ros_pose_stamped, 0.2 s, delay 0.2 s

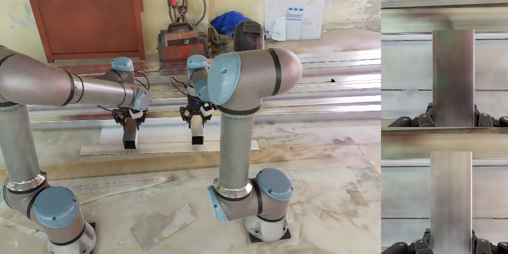R 448 -146 102, 0 0 -100, -8 -100 0, 52. L 467 131 101, 0 0 -100, -8 -100 0, 52. Camera -624 13 1000, 76 -9 -64, -12 -99 0
right_pose: {position: {x: 0.4482, y: -0.1462, z: 0.1020}, orientation: {x: 0.999, y: -0.043, z: -0.001, w: 0.000}}
right_gripper: {position: 0.0516}
left_pose: {position: {x: 0.4672, y: 0.1313, z: 0.1012}, orientation: {x: -0.999, y: 0.040, z: 0.002, w: 0.002}}
left_gripper: {position: 0.0516}

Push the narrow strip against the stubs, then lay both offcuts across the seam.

right_pose: {position: {x: 0.4455, y: -0.1367, z: 0.1010}, orientation: {x: 0.999, y: -0.043, z: -0.001, w: 0.001}}
right_gripper: {position: 0.0110}
left_pose: {position: {x: 0.4672, y: 0.1316, z: 0.1012}, orientation: {x: -0.999, y: 0.040, z: 0.002, w: 0.002}}
left_gripper: {position: 0.0117}
